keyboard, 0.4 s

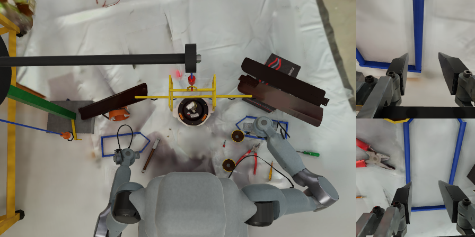R 381 1431 197, 21 98 7, 11 -10 99, 35. L -497 1537 58, -48 87 6, 12 13 -98, 37. Camera 1591, -6 98 19, 100 6 0

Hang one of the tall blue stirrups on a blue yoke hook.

R> d65 r32 s25 k3 e3 l10 x1 L> x1
